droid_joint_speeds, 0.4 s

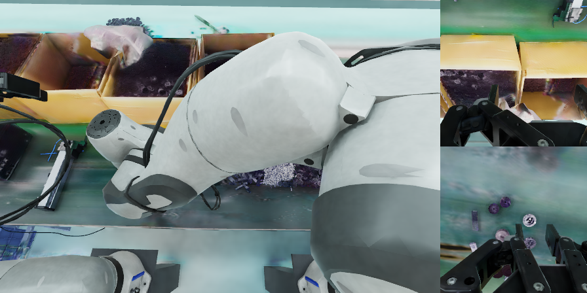R joints 48 29 15 -115 -11 142 63, 277 233 53, -1 -1 -100, -14 99 0, 32. L joints 6 -59 16 -159 7 126 15, 346 427 380, 46 0 -89, -2 100 -1, 88. Camera 67 13 713, 46 1 -89, 3 -100 0

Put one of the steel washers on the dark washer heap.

[0.03, 0.15, -0.04, 0.01, -0.05, 0.13, 0.03, 0.64, 0.00, 0.00, 0.00, 0.00, 0.00, 0.00, 0.00, 0.00]
